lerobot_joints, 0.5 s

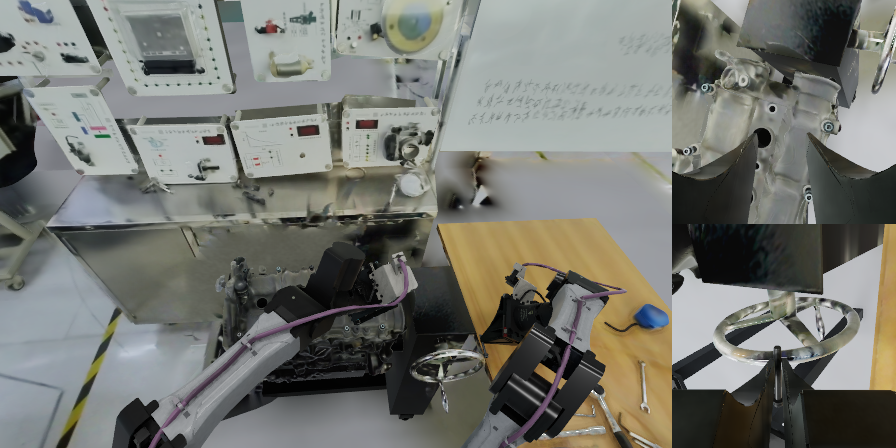R joints -47 118 100 -78 -37 -35, 296 -402 125, 38 48 -79, -14 -82 -56, 5. L joints -44 96 90 -28 14 33, 333 -137 268, 42 -73 -54, -90 -27 -34, 36. Camera -50 -34 888, 70 -4 -72, -7 -100 -1
{"right_j1.pos": -46.9, "right_j2.pos": 118.1, "right_j3.pos": 99.7, "right_j4.pos": -78.1, "right_j5.pos": -37.0, "right_j6.pos": -34.5, "right_grip.pos": 6, "left_j1.pos": -43.7, "left_j2.pos": 95.7, "left_j3.pos": 89.8, "left_j4.pos": -28.1, "left_j5.pos": 13.9, "left_j6.pos": 32.5, "left_grip.pos": 41}

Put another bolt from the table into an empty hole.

{"right_j1.pos": -44.9, "right_j2.pos": 109.4, "right_j3.pos": 97.2, "right_j4.pos": -71.1, "right_j5.pos": -43.6, "right_j6.pos": -2.0, "right_grip.pos": 0, "left_j1.pos": -42.3, "left_j2.pos": 95.8, "left_j3.pos": 89.3, "left_j4.pos": -22.1, "left_j5.pos": 26.0, "left_j6.pos": 43.4, "left_grip.pos": 42}
